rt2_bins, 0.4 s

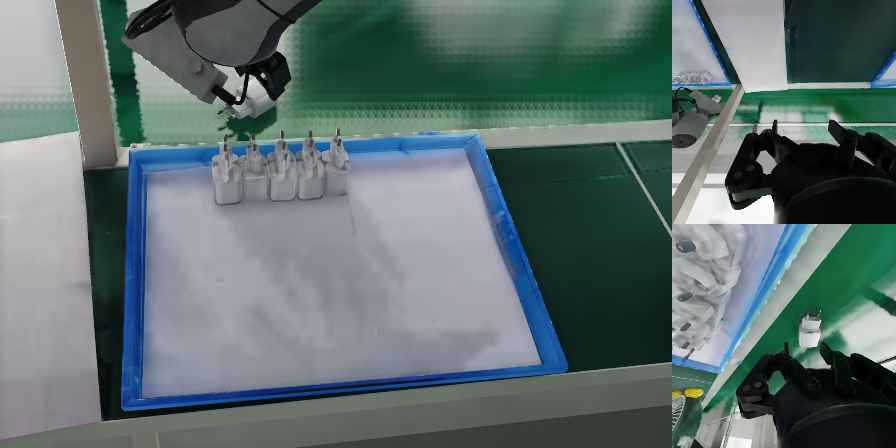R 625 -66 54, 29 -33 -90, 80 60 3, 58. L 352 435 404, 50 0 -87, 1 100 0, 87. Camera -241 30 706, 67 -17 -72, -16 -98 8

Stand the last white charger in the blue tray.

0 135 127 125 127 128 129 86 128 128 128 128 128 128 0
